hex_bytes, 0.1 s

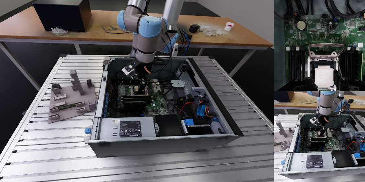R 44 454 422, -5 100 -6, 6 -5 -100, 44. Camera 506, 5 75 66, 100 -7 0

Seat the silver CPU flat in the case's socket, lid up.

800800808800800800F44
